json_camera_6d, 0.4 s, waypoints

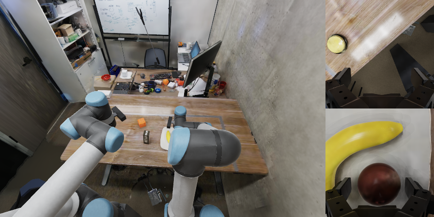R 112 208 1084, -1 67 74, 21 -72 66, 75. L -268 156 752, -1 68 73, 70 53 -48, 85. Camera 979, 1 -68 -74
{"right": {"position": [0.112, 0.208, 1.084], "rotation": [-0.977, -0.161, 0.138, 0.212, -0.721, 0.660], "gripper": 0.075}, "left": {"position": [-0.268, 0.156, 0.752], "rotation": [0.713, -0.507, 0.484, 0.701, 0.527, -0.481], "gripper": 0.085}}

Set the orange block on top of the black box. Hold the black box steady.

{"right": {"position": [0.113, 0.183, 1.057], "rotation": [-0.978, -0.161, 0.131, 0.208, -0.720, 0.662], "gripper": 0.085}, "left": {"position": [-0.268, 0.156, 0.752], "rotation": [0.713, -0.507, 0.484, 0.701, 0.527, -0.481], "gripper": 0.085}}
